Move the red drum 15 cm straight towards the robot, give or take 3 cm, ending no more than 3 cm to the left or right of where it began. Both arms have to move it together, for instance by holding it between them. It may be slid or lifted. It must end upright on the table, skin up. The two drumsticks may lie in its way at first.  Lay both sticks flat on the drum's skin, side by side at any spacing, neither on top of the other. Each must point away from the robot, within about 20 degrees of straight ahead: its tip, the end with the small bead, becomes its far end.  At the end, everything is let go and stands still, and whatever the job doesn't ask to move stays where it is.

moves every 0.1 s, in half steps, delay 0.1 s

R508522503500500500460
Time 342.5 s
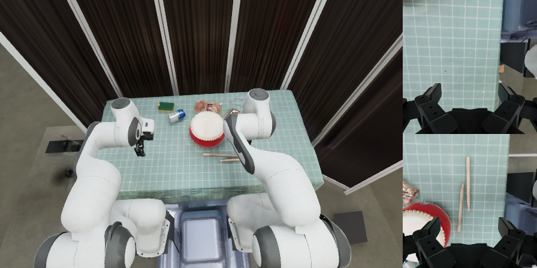C560 R544726370499600502504502400085e552643251 L422730361500600496505496400085e427642246

R518544505500500500460
R528566508500500500460
R527566510500498498465
R525562510500498498474
R523562510500500500484
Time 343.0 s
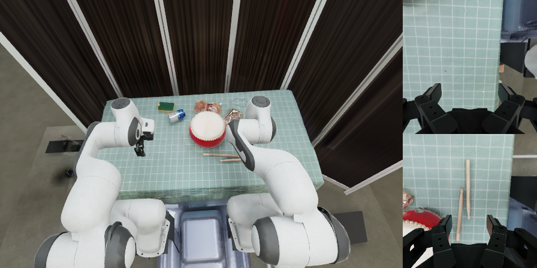C560 R549738371499600502504502400047e552641256 L422730361500600496505496400085e427642246

R526566508500500500494
R526568508
R516538507
R514538507
R516550505498498498500
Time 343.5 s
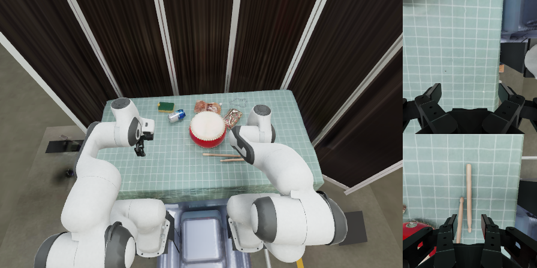C560 R554753373499600502504502400036e552637266 L422730361500600496505496400085e427642246

R520576505
R514548507
R510538507
R510548503
R514576503
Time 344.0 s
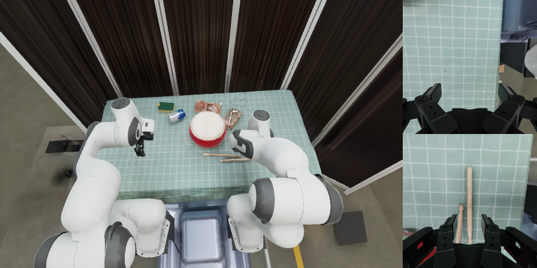C560 R557766374500600500505500400036e552635277 L422730361500600496505496400085e427642246

R510548505
R506534506
R504532502
R504548500
R502542502
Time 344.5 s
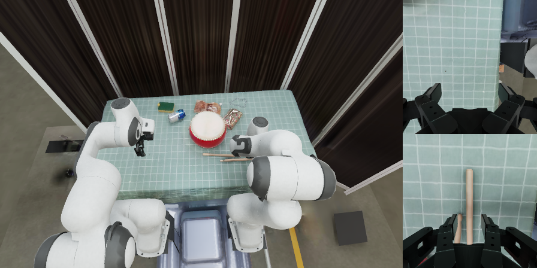C560 R559779374500600500505500400036e552635291 L422730361500600496505496400085e427642246

R500526504
R500514502
R500514502
R500514502
R500516502
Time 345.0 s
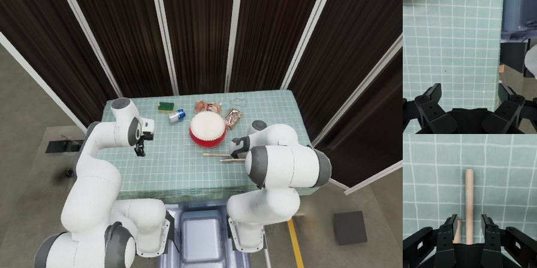C560 R559785374500600500505500400036e552636300 L422730361500600496505496400085e427642246

R500516504
R500514504
R498516502
R498512502
R498506502
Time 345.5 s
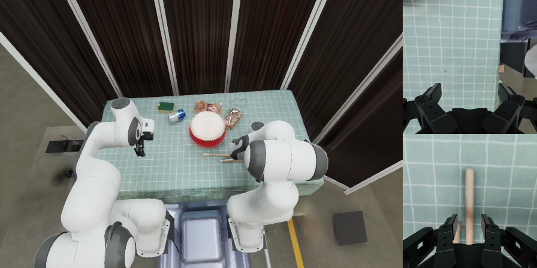C560 R559789374500600500505500400036e552637304 L422730361500600496505496400085e427642246

hold
hold
hold
R500514500
R502528500
R502534500498500500500
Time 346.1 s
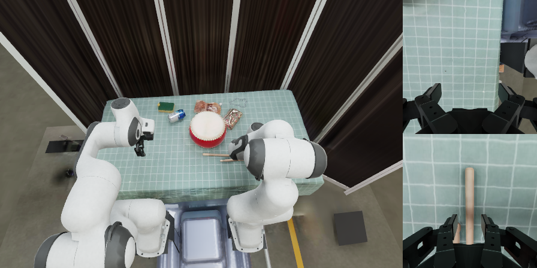C560 R559791374500600500505500400036e552637307 L422730361500600496505496400085e427642246

R500528502
R498518504
R498516502
R500516500
R500514502
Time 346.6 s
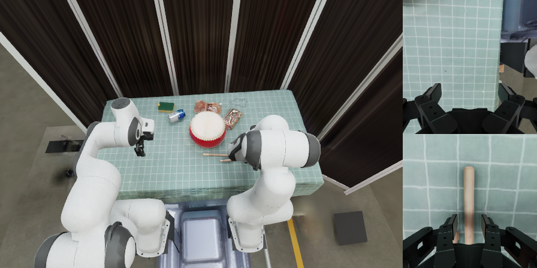C560 R559797374500600499505499400036e552640315 L422730361500600496505496400085e427642246

R500514502
R500514500
R500510500
hold
hold
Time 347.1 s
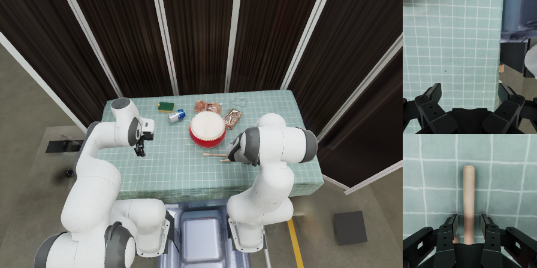C560 R559800374500600499505499400036e552641319 L422730361500600496505496400085e427642246

hold
hold
hold
R500500500500500500464
R500498500500500500464
R500498500500500500468
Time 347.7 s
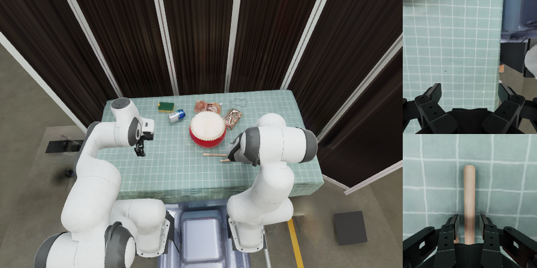C560 R559800374500600500505500400027e552641319 L422730361500600496505496400085e427642246

R500498500500500500478
R500498500500500500484
R500498500500500500484
R500476500500500500484
R500454498
R500424498500514500490
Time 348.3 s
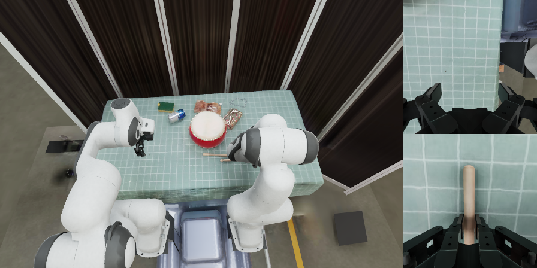C560 R559797374500600500505500400015e552640315 L422730361500600496505496400085e427642246

R498414496500528500490
R498410498498532500490
R496414498498534500490
R492416503498536498490
R485416509500534498490
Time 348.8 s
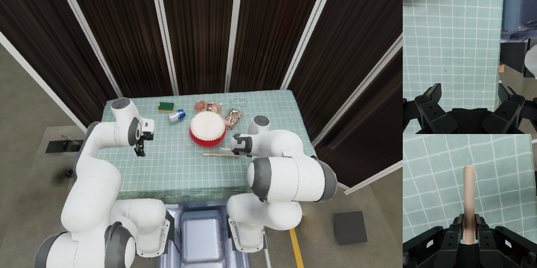C560 R559774374499600500477499403015e552635288 L422730361500600496505496400085e427642246

R471422516500534498490
R463426520500536500490
R446442528498536500490
R439450536498536500490
R435468538500532500490
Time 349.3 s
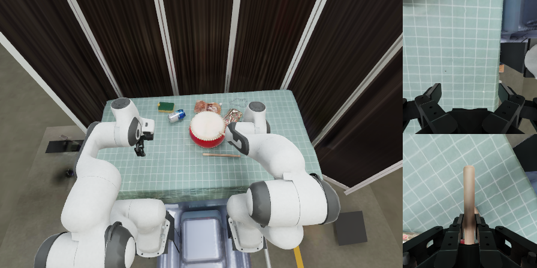C560 R549755380500600500446500416015e549635276 L422730361500600496505496400085e427642246

R437482536500528500490
R454492525500522500490
R452496529498522500490
R446496532500526502490
R448500531500522500490
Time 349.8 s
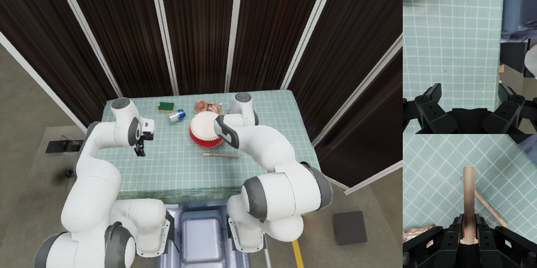C560 R535751388500600500427500432015e547635282 L422730361500600496505496400085e427642246

R448500531500522500490
R448500535500528500490
R450500533500522500490
R450502531500522500490
R448500533500526500490
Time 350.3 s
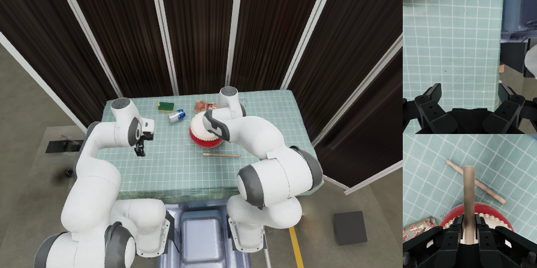C560 R521751396499600500413499450015e545635292 L422730361500600496505496400085e427642246

R450500531500520498490
R450504531498522498490
R448502533500528498490
R450500531500522500490
R450508529500522500490
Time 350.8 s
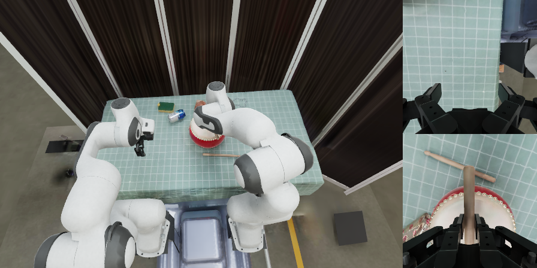C560 R507751403500600500404500471015e543636302 L422730361500600496505496400085e427642246

R452514533500528500490
R450516531500522498490
R464528522500514498490
R481532515500510498490
R481536515502508500490
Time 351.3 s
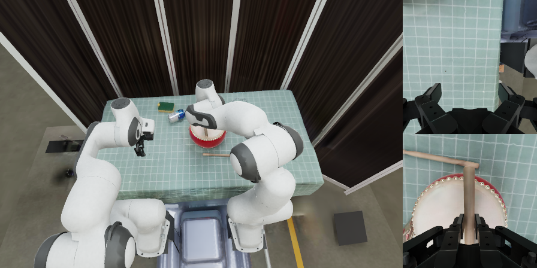C560 R497755409500600499401500490015e541639312 L422730361500600496505496400085e427642246

R481530513502508500490
R487518509
R496516506
R496516506
R498518504
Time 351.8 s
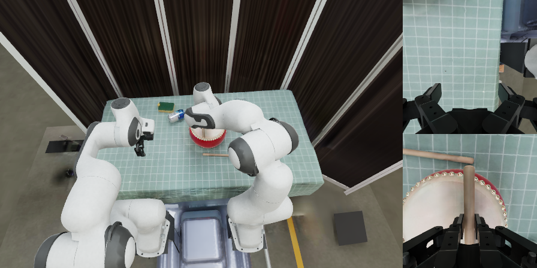C560 R494761411500600500400500494015e541642318 L422730361500600496505496400085e427642246

R498516502
R498516502
R498518502
R498514504e486504503
R498506502e486502499
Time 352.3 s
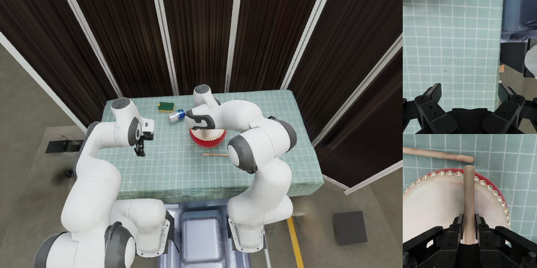C560 R494765411500600500400500494015e540642320 L422730361500600496505496400085e427642246

R496500500
hold
hold
hold
hold
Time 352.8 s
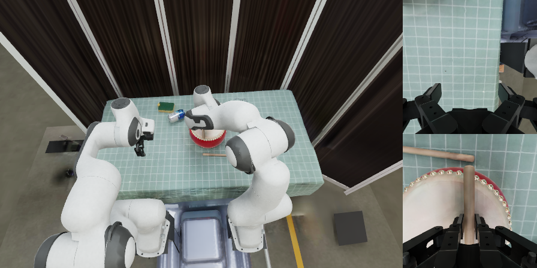C560 R494766412500600500400500494015e539643320 L422730361500600496505496400085e427642246

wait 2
R500500500500502500520
R500500500500502500520
R500500500500500500520
R500498500500500500511
R500474500
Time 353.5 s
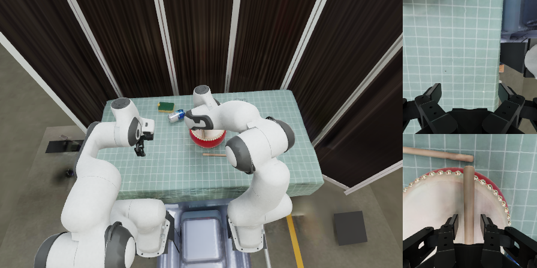C560 R494766411500600500400500494035e539642319 L422730361500600496505496400085e427642246

R500450500
R513442487498488500500
R524454476498476500500
R536484468498470500500
R540496465500464500500
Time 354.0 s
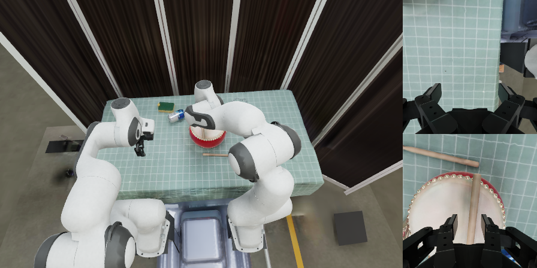C560 R497755409500600500402500482036e541639311 L422730361500600496505496400085e427642246

R541502461500464500500
R541500463500464502500
R541500463500464500500
R540500465500464500500
R540502465500462500500
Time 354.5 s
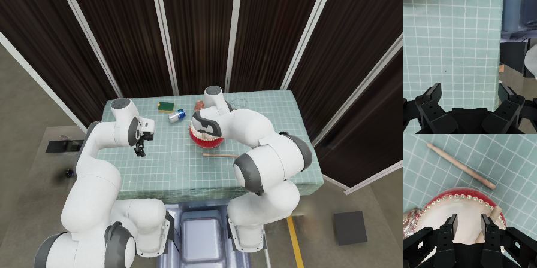C560 R508755399500600500414500449036e543636301 L422730361500600496505496400085e427642246

R540504465500464502500
R540510465500464502500
R540514465500464500500
R536520466500464500500
R534524470502462500500
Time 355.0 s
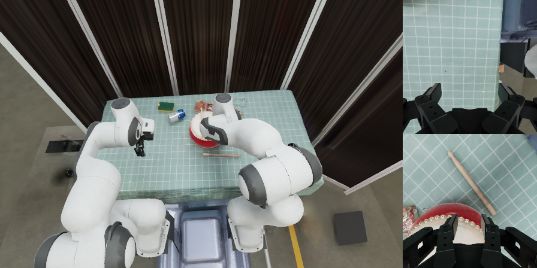C560 R518757390500600499437500422036e546635292 L422730361500600496505496400085e427642246

R532534472502462500500
R528538474500464500500
R523544480500464500500
R519546487500464500500
R515552491500464500500
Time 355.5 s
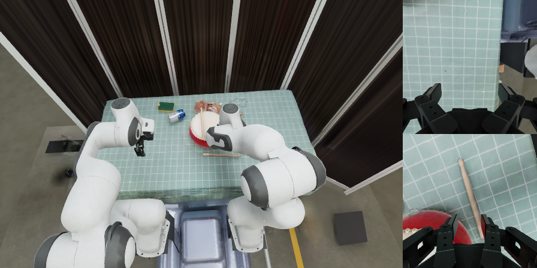C560 R525767383500600500469500405036e547635291 L422730361500600496505496400085e427642246

R510554495500462500500
R504556498502476500500
R502552500500490500500
R502542500500494498500
R502532502500496498500
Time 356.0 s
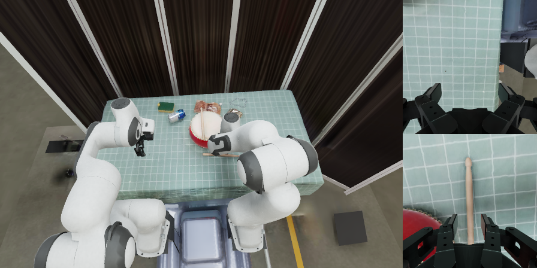C560 R527781382500600500491500400036e546636302 L422730361500600496505496400085e427642246

R502522502
R500520502
R500516502
R500516502
R502516502
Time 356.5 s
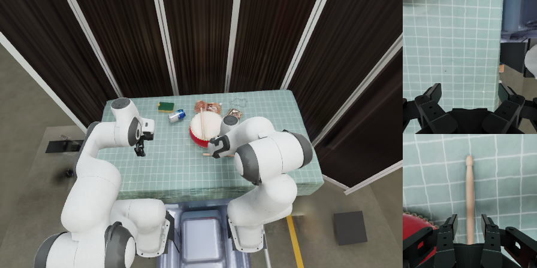C560 R527786382500600500492500400036e545638308 L422730361500600496505496400085e427642246

R502516502
R502516502
R500512502
R500506502
hold
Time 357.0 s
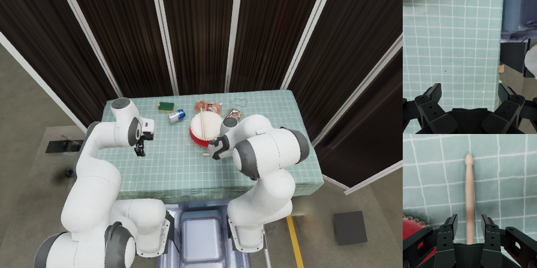C560 R527790382500600500492500400036e544639312 L422730361500600496505496400085e427642246

hold
hold
R502516500500498500500
R504528498
R504534500
R502520500
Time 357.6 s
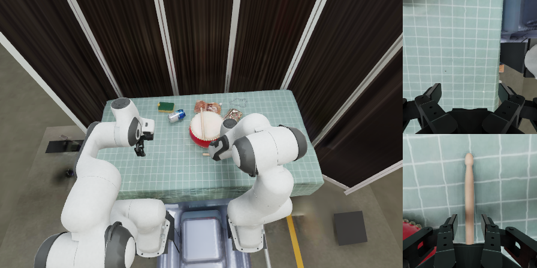C560 R528794381500600500493500400036e544640315 L422730361500600496505496400085e427642246

R500512502
R500512500
R500518500
R500516502
R500514502
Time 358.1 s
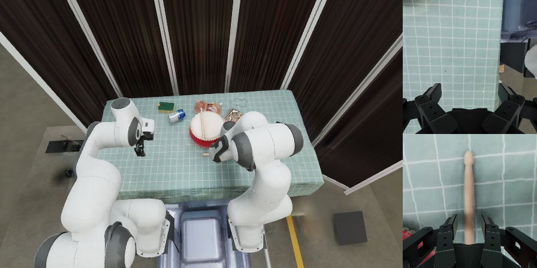C560 R528798381500600500493500400036e543642320 L422730361500600496505496400085e427642246

R500514502500498500500
R500510500
hold
hold
hold
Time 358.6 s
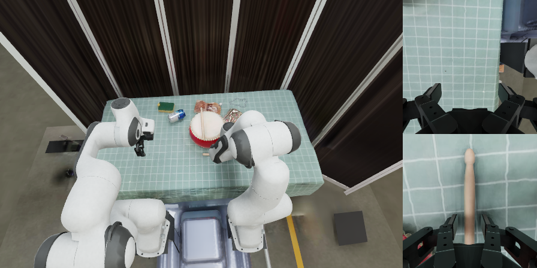C560 R528800381500600500494500400036e543643322 L422730361500600496505496400085e427642246

hold
R500498500500500500464
R500500500500500500464
R500500498500500500468
R500500498500500500478
R500500500500500500485
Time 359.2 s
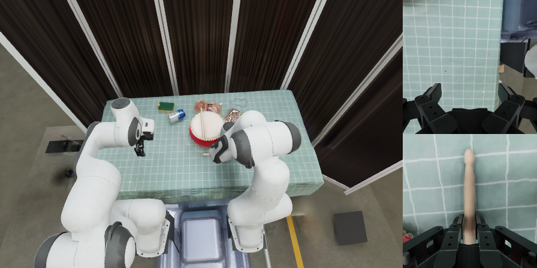C560 R528800381500600500494500400015e543643321 L422730361500600496505496400085e427642246

R500498500500500500485
R500474500500498500485
R500450500
R500428498500484502490
R500428498500468502490
R500432498500464500490
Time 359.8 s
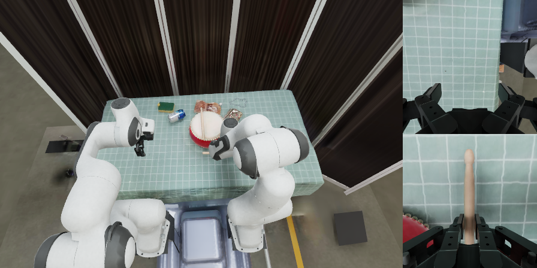C560 R528789382500600500504500400015e545639311 L422730361500600496505496400085e427642246

R500434498498464500490
R498436500498464500490
R498436504500464502490
R495436510500464502490
R493436512498464502490
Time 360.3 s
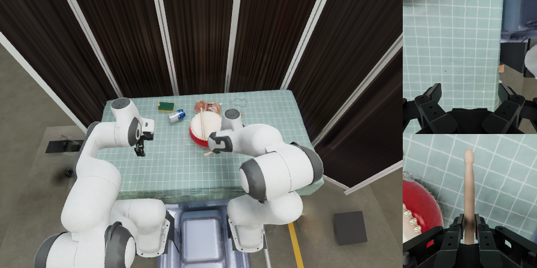C560 R528771382500600501539501408015e547635294 L422730361500600496505496400085e427642246

R491438521498464500490
R486442527498464500490
R485450537500464500490
R485454543500464500490
R481466551498462500490
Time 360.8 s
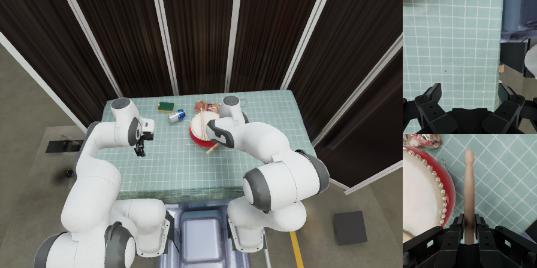C560 R525756389500600501568501427015e548635289 L422730361500600496505496400085e427642246

R478476557498462500490
R476486563498464500490
R478492561500464500490
R476496563500464500490
R476500563498464500490
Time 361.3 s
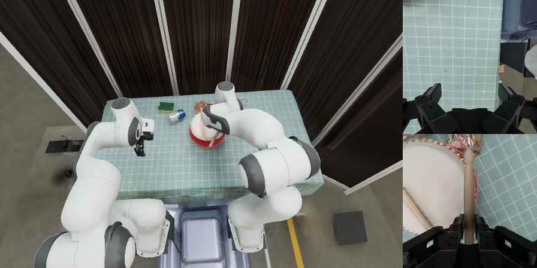C560 R519751404500600500590500456015e546636300 L422730361500600496505496400085e427642246

R476502563498462500490
R476502564498462500490
R476508563500464500490
R476516561500464500490
R486514535500480500490
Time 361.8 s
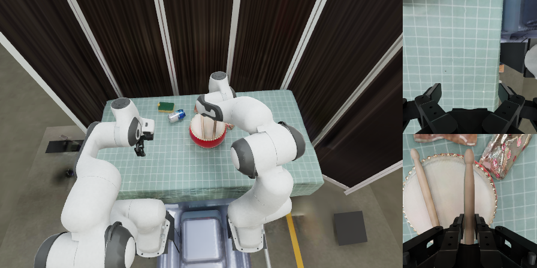C560 R512752420500600500600500490015e542640315 L422730361500600496505496400085e427642246

R491524521500488500490
R493528518500488500490
R490536523500488502490
R492530524500490502490
R495512514
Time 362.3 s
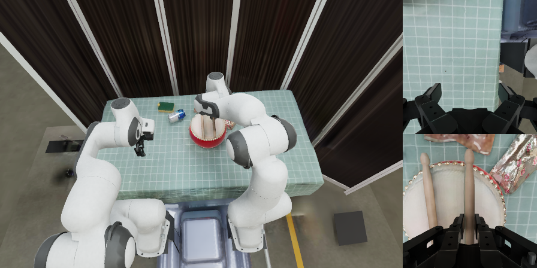C560 R510760426500600499600500504015e540644323 L422730361500600496505496400085e427642246

R496510504
R496516502
R498520502
R498518504
R498514504
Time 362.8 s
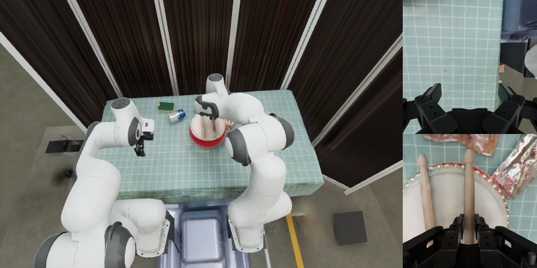C560 R510763427500600499600500505015e540646326 L422730361500600496505496400085e427642246

R498514504
R498514502
R498508502
hold
hold
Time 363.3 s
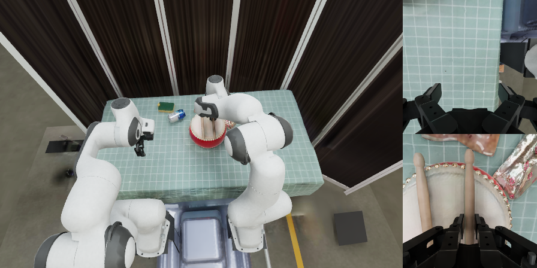C560 R510766428499600499600501505015e539646327 L422730361500600496505496400085e427642246

hold
R500500502500500500540 L505506510
R500500502500500500540 L511510519500500496500
R500500502500500500540 L522518534
R500500500500500500540 L525520542500500494500
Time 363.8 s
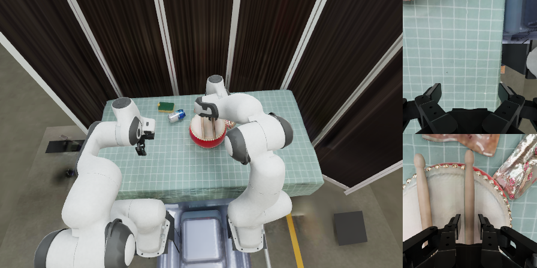C560 R510766428499600500600501505031e540646327 L423732364501600496505496400085e426641249

R500476500500500500540 L531524550501500492500
R500452500500500500540 L532528554501498490500
R514442495496512500531 L534528556501500490500
R527452490492524499522 L534528554503500490500
R537480490490530499513 L534526554503500492500
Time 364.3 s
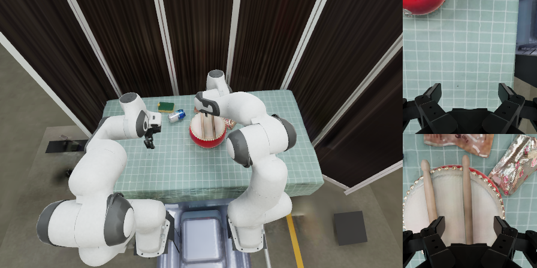C560 R511757428500600498600500498076e541644324 L431739377508600497505497400085e425636265

R535494490492534501500 L532528554501500492500
R535500490492536503500 L534528556501500490500
R537500488492534503500 L534528556501500490500
R539498489492534503500 L532528554501500492500
R535500488492536503500 L532526554501500492500
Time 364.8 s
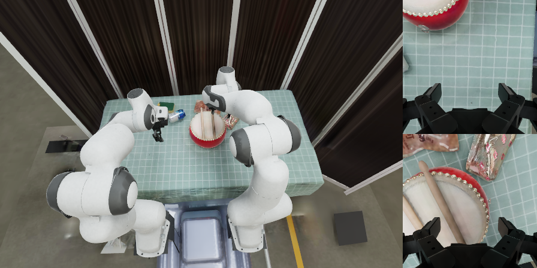C560 R522756426497600491594500466084e543644323 L440746391516599498505498400085e425635283

R535504488492534505500 L532528556503500490500
R535506488492534505500 L532528554503500490500
R535510490494536506500 L534530554501500490500
R531514490494534506500 L536530557501500492500
R527522490493534508500 L534532554501500492500
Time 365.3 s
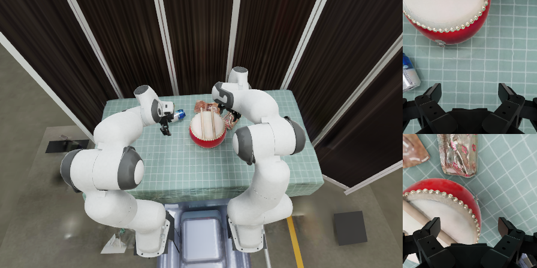C560 R532757423489598486577500436084e546644324 L448754404524597500505498400085e427637299

R525526492493536508500 L533536548501500490500
R520532493495536508500 L533542544503500490500
R516534495495534508500 L531546542503500492500
R508536497497534508500 L534550536501500492500
R506538498497536508500 L532552532501500490500
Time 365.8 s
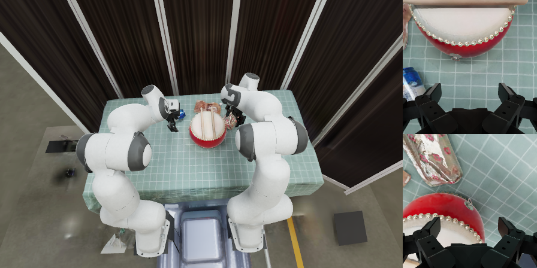C560 R538765421478597486551499414084e549645326 L457764416531595501505499400085e429642315

R500540498497536510500 L528558526503500490500
R498540498497534510500 L529560520503500490500
R496540502499534510500 L525560516502500494500
R492536499499534508500 L521558513
R492522499500520504500 L514536507
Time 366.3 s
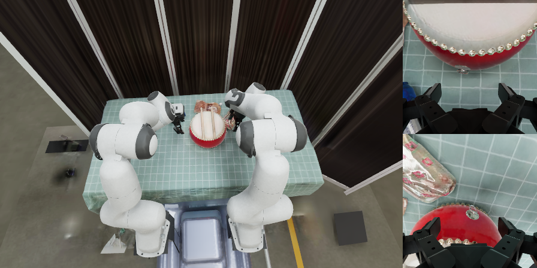C560 R538776421467594492520499402084e550647330 L464780421537593502505500400085e431649327

R492524499502512504500 L512524505
R492530503502514504500 L508518505
R494538500500514504500 L508526503
R494530500500510502500 L508524503
R494516502 L506512502
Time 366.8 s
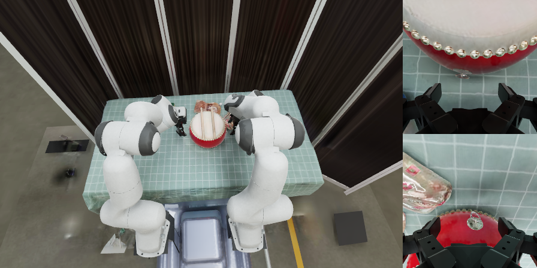C560 R537784420463593497507499400084e550649333 L466787421537593502505500400085e432653332

R496514502 L504508502
R498516500 L502508502
R498514502 L504510502
R498512502 L504508502
R496512502 L504508502
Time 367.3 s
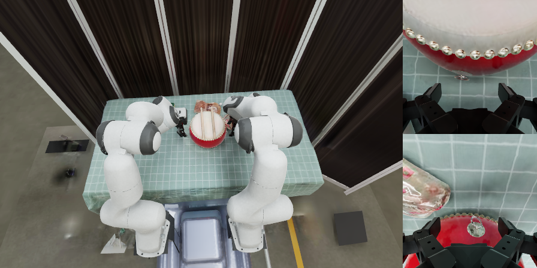C560 R536788420463593497505499400084e549651335 L467788421537593502505500400085e433654333

R498510502 L504508502
R500504502 L504506502
L502504502
hold
hold
